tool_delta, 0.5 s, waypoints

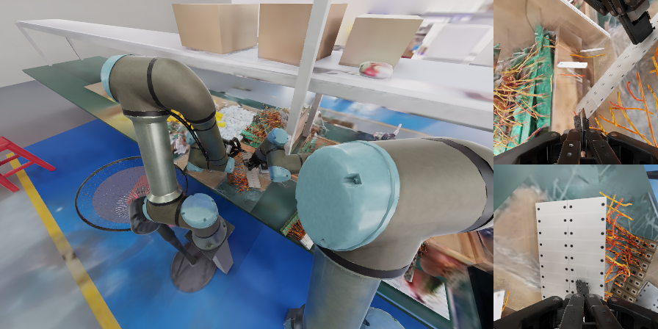R 17 627 566, -34 89 30, -93 -27 -25, 0. L -27 609 689, 74 58 34, -35 77 -53, 2. Camera 716, 0 73 69, 100 0 0

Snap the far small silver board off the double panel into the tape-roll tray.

R502500501500501500500 L495496500500500500498
